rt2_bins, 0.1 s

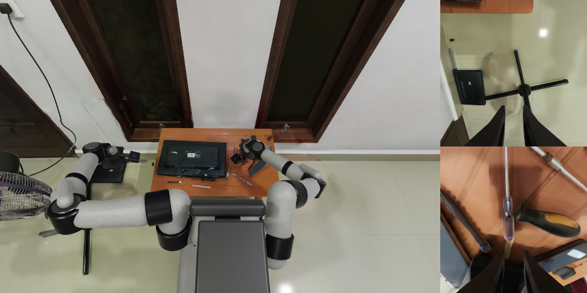R 502 -146 44, 22 -15 -97, 81 59 9, 18. L 322 463 223, 1 0 -100, -100 -1 -1, 17. Camera -192 20 1191, 54 0 -84, 1 -100 1

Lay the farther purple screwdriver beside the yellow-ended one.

0 127 128 127 128 128 128 198 128 128 128 128 128 128 205
